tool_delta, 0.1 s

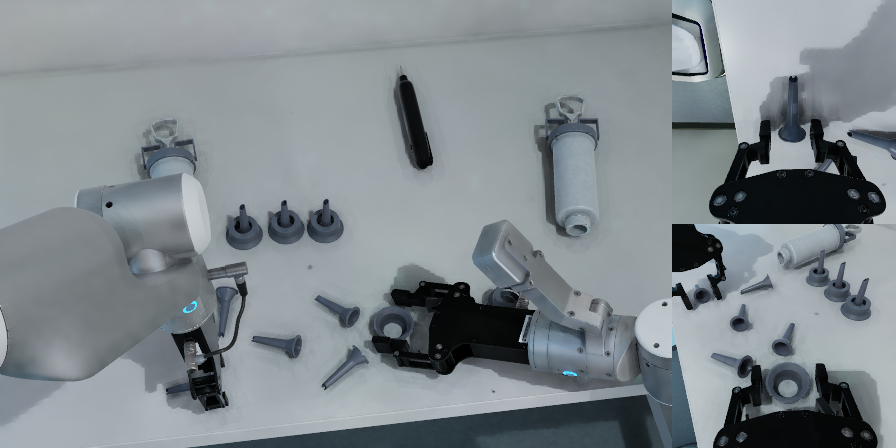R 62 781 458, -88 34 33, 35 -1 94, 48. L -114 785 398, 9 100 1, -16 0 99, 33. Camera 802, 0 81 59, 100 0 0

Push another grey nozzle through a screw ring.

R500500500500500500497 L500500500500500500496
